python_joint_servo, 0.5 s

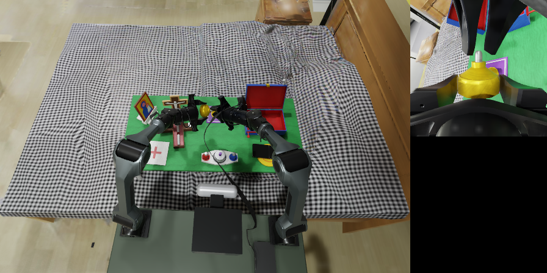R joints 20 117 -81 80 29 3, 478 0 449, 50 68 -53, 43 33 84, 25. L joints -17 119 -78 -85 26 -29, 489 42 430, 56 -63 -54, -76 -14 -63, 60. Camera -138 21 1347, 47 1 -88, 5 -100 2
right.servo_j([0.357, 2.051, -1.409, 1.388, 0.506, 0.048])
right.gripper.move(0.025)
left.servo_j([-0.297, 2.078, -1.359, -1.483, 0.451, -0.504])
left.gripper.move(0.060)

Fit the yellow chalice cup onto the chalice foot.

right.servo_j([0.321, 1.977, -1.341, 1.371, 0.533, 0.046])
left.gripper.move(0.055)
